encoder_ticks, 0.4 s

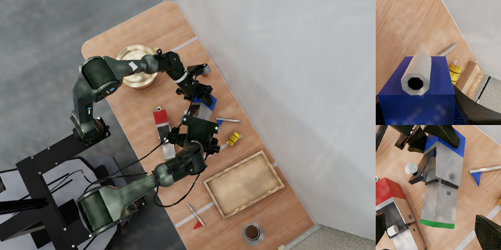R joints -2 84 -62 25 61 -55, 306 -72 165, 22 39 -89, 72 -69 -12, 97. L joints 2 114 -67 -64 51 9, 413 28 76, 30 -67 -68, 50 -50 71, 48. Camera 213 -201 1102, 10 18 -98, 87 -49 0
2026,3007,1347,2331,2746,1418,97,2075,3343,1290,1316,2626,2154,48

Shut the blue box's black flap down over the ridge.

2025,3199,1327,2648,2702,1375,99,2173,3392,1319,1187,2693,2441,3
